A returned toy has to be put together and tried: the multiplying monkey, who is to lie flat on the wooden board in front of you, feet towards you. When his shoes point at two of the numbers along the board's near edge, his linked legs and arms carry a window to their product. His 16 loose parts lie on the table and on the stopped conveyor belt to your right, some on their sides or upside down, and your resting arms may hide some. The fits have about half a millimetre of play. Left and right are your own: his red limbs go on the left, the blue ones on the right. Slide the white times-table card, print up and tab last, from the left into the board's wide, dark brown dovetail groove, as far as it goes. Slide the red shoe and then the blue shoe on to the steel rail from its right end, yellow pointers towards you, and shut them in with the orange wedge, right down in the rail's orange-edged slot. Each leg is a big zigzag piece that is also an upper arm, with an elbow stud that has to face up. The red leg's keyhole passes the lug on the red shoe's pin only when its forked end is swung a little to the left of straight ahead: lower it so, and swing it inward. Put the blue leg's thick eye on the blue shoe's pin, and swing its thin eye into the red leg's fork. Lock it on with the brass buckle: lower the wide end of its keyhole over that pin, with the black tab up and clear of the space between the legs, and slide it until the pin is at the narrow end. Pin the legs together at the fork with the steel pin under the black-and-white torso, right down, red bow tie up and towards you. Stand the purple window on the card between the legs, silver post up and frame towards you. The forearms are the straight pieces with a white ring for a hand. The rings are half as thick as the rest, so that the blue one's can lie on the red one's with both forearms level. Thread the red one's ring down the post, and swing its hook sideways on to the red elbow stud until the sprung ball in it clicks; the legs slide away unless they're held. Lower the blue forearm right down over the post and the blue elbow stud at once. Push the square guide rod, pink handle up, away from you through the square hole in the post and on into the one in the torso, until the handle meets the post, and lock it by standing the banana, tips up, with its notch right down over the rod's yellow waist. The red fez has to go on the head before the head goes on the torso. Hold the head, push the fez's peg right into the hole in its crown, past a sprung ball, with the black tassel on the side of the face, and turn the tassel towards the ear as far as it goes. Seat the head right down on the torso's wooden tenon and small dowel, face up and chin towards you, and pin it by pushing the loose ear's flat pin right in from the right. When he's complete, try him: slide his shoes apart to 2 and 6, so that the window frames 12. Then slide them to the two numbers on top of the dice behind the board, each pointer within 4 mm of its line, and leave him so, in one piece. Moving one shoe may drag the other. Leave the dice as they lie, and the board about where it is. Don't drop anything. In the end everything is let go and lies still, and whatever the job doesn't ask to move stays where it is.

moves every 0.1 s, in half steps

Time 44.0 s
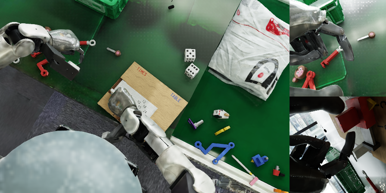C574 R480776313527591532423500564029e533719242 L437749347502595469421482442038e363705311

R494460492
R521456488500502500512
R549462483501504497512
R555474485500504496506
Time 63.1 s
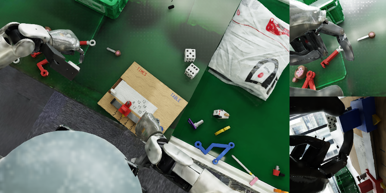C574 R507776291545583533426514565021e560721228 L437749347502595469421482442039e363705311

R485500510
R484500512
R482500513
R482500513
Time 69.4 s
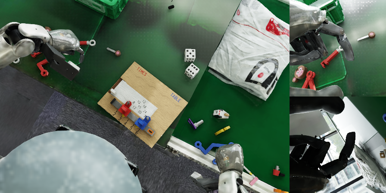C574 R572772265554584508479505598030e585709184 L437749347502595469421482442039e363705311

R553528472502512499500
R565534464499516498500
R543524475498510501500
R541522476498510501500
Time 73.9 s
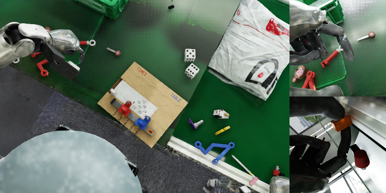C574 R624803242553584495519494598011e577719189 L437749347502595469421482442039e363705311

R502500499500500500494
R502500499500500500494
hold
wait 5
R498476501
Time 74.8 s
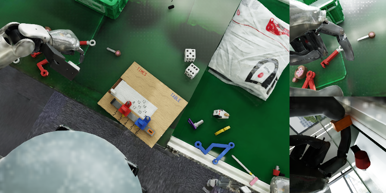C574 R624803241554584495519494598011e577719189 L437749347502595469421482442039e363705311

R498452501
R483450502502502508494
R460460508505504515494
R457472512505502515494
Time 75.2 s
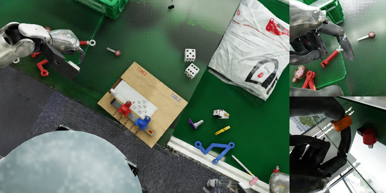C574 R618793245547588497521492597011e582712180 L437749347502595469421482442039e363705311

R454480511505504515494
R444484518507506519494
R435486522507504523494
R462492509504502513494
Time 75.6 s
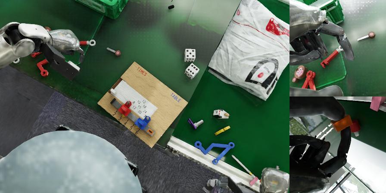C574 R607790250534594501526490596011e583710178 L437749347502595469421482442039e363705311

R465492510503502512494
R449488518507506519494
R436484524509506522494
R459494511504502513494
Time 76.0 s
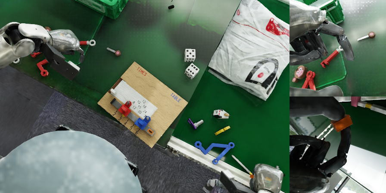C574 R597787254522597504530489595011e582710177 L437749347502595469421482442039e363705311

R458494514504502513494
R443488521507504519494
R433486526509504522494
R460494513504504513494
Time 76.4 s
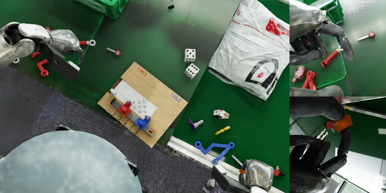C574 R587784259510599509534488593011e581712176 L437749347502595469421482442039e363705311

R458494514504504513494e484516494
R443490521505504520494e480520496
R427490524508504525494
R456494515505502515494
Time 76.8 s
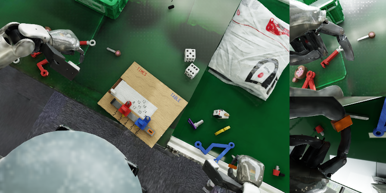C574 R577782263498599514538488592011e578715176 L437749347502595469421482442039e363705311

R458492514504502513494
R444488523507506519494
R431486527509506522494
R456492515505502515494
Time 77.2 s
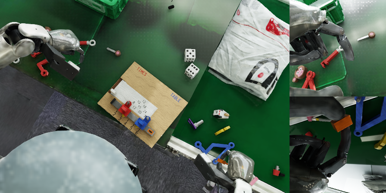C574 R567779268486597519543489590011e575719177 L437749347502595469421482442039e363705311

R458492514505502515494
R446488522507506519494e467528500
R431486527509506522494e459534502
R451496513505502515494
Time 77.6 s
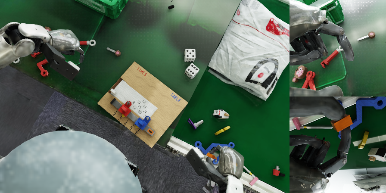C574 R557776272475594524547490588011e570723178 L437749347502595469421482442039e363705311

R453494514505502515494
R444488523507504519494
R431486527510506524494
R456492515505504515494
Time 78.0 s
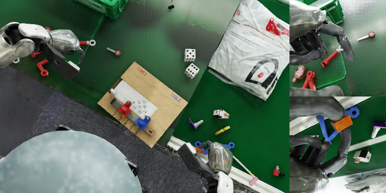C574 R547774277464588530551491586011e564727180 L437749347502595469421482442039e363705311

R454492515505502515494
R442488522507504519494e452528506
R430486525509504522494e440532509
R452492515505502515494
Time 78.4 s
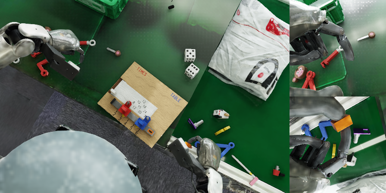C574 R537772281456582535554493584011e558731181 L437749347502595469421482442039e363705311

R454492515505504515494
R444490523506506522494
R430488525508504525494
R456492515505502515494
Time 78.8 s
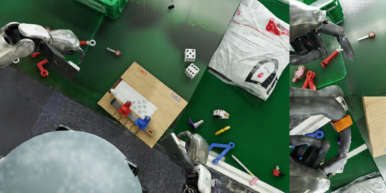C574 R527769285446574541557496582011e550735184 L437749347502595469421482442039e363705311

R454492515504502513494e452514507
R443488521507506519494e439518512
R425486525508506525494
R454492515505502515494
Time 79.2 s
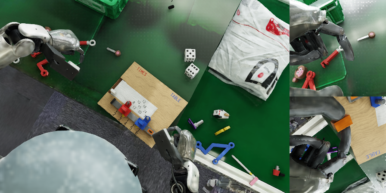C574 R516766290439564547560499580011e540738187 L437749347502595469421482442039e363705311

R460496513504502513494
R459498516505504515494
R452496516505502515494
R461498512503502512494
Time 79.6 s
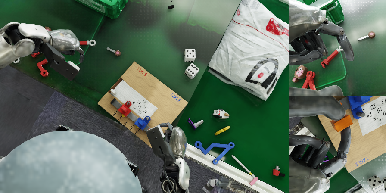C574 R509765294434556550562502579011e534739190 L437749347502595469421482442039e363705311

R469498509503502510494
R482500504501500506494
R491508500
R495516498
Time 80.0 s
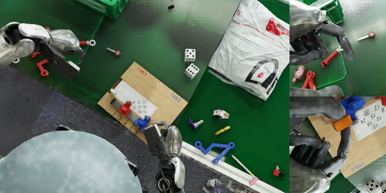C574 R506766294433553551562503578011e531739191 L437749347502595469421482442039e363705311

R496516500
R497514499
R498512501
R498512501
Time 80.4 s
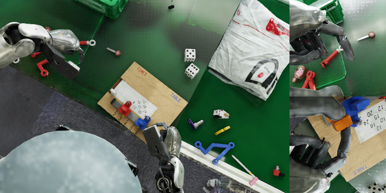C574 R505769294433553551562503578011e530739191 L437749347502595469421482442039e363705311

R498510501
R498506501
hold
hold
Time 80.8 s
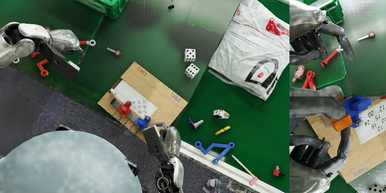C574 R505770295432553551562504578011e530739192 L437749347502595469421482442039e363705311

hold
R496502497
R496506495
R496506495
R496504497
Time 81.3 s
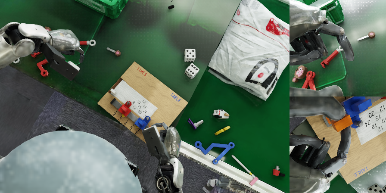C574 R505771295433553551562503578010e530739192 L437749347502595469421482442039e363705311

R496502497
R496502497
R496502497
R497502499
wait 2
R499504498
R499506498
R500506500
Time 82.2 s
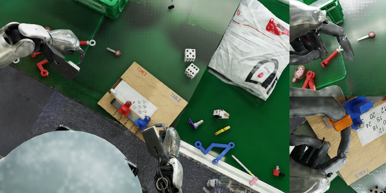C574 R505772294432553551562504578010e530739192 L437749347502595469421482442039e363705311

R500506500
R501506502
R501504502
R501504502
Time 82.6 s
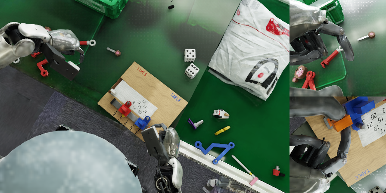C574 R505773294432553551562503578010e529739192 L437749347502595469421482442040e363705311

R501506502
R501506502
R500506500
hold
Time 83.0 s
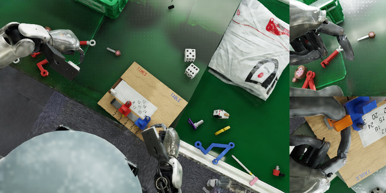C574 R505774294433553551562503578010e529739193 L437749347502595469421482442040e363705311

hold
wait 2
R501506502
R501510502
R500510500
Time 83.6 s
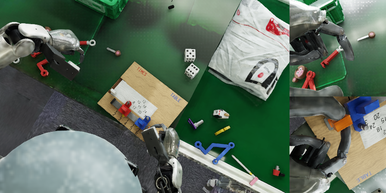C574 R505775294432553551562504578010e529739193 L437749347502595469421482442040e363705311

R500510500
R500510500
R500506500
R500504500
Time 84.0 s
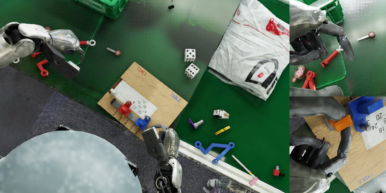C574 R505777294432553551562503578010e529739194 L437749347502595469421482442040e363705311

R500504500
R500506500
R500506500
R500504500
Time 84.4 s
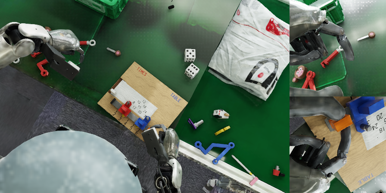C574 R505777294432553551562503578010e529739194 L437749347502595469421482442040e363705311

R500504500
R500504500
R500504500
R500504500
R500504500
R500504500
R500504500
R500504500
R500504500
R500504500
R500504500
R500504500
R500504500498500501518
R500504500498500501518
R500504500498500501510
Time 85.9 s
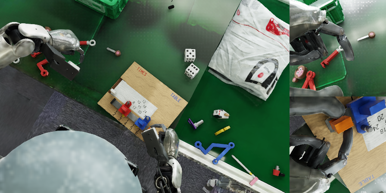C574 R504778294432553551562504579019e529739194 L437749347502595469421482442040e363705311

hold
hold
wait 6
R507488497 L476518505510502502496
R513478494 L452536510519502507500
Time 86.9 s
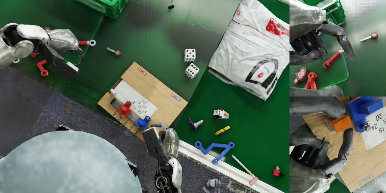C574 R505776294432553551562504578019e529739193 L435751349501597474420485441040e361704310

R517478489 L445542506518502509500
R528478484497496495519 L447540506517502507500
R540476481496492491519 L444542507519502507500
R545478483495492489510 L445540506517502507500
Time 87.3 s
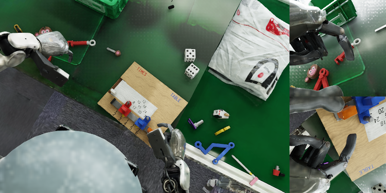C574 R510771291432556547559504581035e536738189 L424759351496599489420490441040e355702306

R551482482493488486500 L445542506517502507500
R558482483492484484500 L442544508520502508500
R560484486494486483500 L445542506518500509500
R558482487493486481500 L445542506517500507500
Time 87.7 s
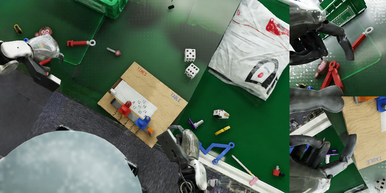C574 R520768288434566536550504586036e547736187 L414767353492600503420495441040e350701303

R562482486490484480500 L442544508520502508500
R559482489492486484500 L445542506518500509500
R558482487494486483500 L447542506517500507500
R559482485491484482500 L444544507519502507500
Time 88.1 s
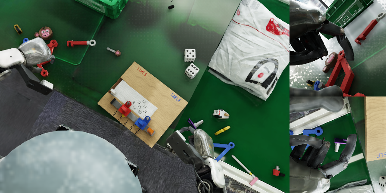C574 R531765285438575523540505591036e558732187 L403775356487597518419500441040e348701300

R560482486491486482500 L445542506517502507500
R563480487493484481500 L471524501507500505500
R568478485490482478500e551468504 L494508496
R557480490494488483500e535476503
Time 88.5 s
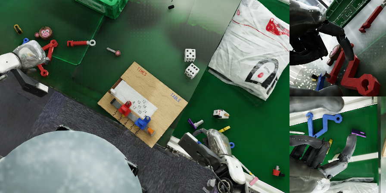C574 R542762282447584511530507595036e568726188 L397779356484596523419501442040e347702298

R556480491495486485500
R561482484489480481500
R556482491492488484500
R553480490495488485500
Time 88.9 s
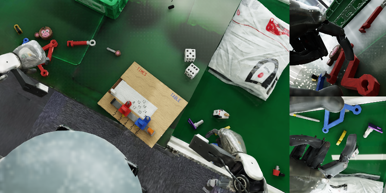C574 R552759279455589500520510597036e576720189 L397779356484596523419501441040e347702298

R552484484492484484500
R557482488491486482500
R533488495495492489500
R527490496498494492500
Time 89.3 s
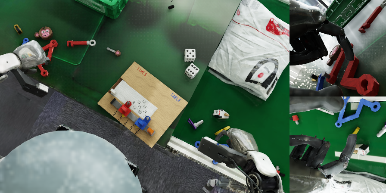C574 R560756277464593492513514598036e581715191 L397779356484596523419501441040e347702298

R525492492497492493500
R528492493496494491500
R522492496497496493500
R518494496497496495500
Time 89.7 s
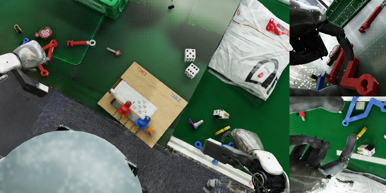C574 R565755276468594488510516598036e583712192 L397779356484596523419501441039e347702298

R516494497500496496500
R513496496498496496500
R513496496498496496500
R513496496498496496500
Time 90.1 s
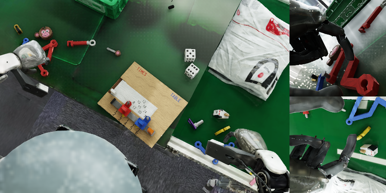C574 R567754275471595486508517598036e584711192 L397779356484596523419501441039e347702298

R513496496497498495500
R510498497
R504498498
hold
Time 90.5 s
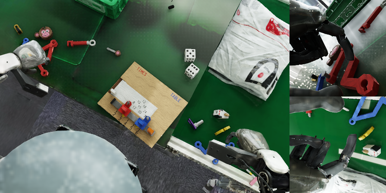C574 R568754275473595485507518598036e585710192 L397779356484596523419501441039e348702298

hold
L498512501500500500491
L496520502500500500491
L497520504
L500514504
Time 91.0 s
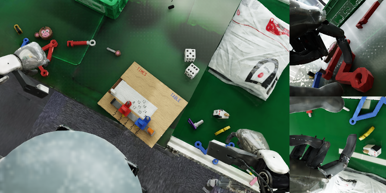C574 R568754275473595485507517598036e585710192 L397782356484596523419500441030e349704298

L502508504
L499506503
L500508504
L499508503
